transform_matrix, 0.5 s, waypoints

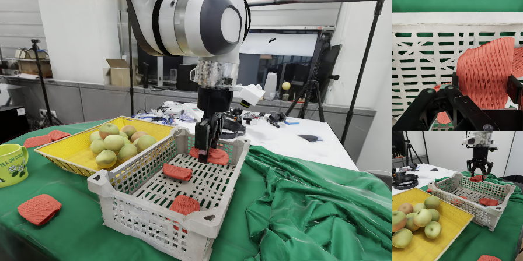R 496 -157 142, -3 1 -100, -100 -3 3, 61. Camera 93 -297 357, 86 38 -34, 42 -91 5
matrix: 0.034 -0.999 -0.027 0.496 -0.999 -0.034 0.011 -0.157 -0.012 0.027 -1.000 0.142; gripper: 0.061

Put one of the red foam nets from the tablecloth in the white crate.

matrix: 0.038 -0.999 0.002 0.513 -0.999 -0.038 -0.006 -0.153 0.006 -0.002 -1.000 0.082; gripper: 0.021
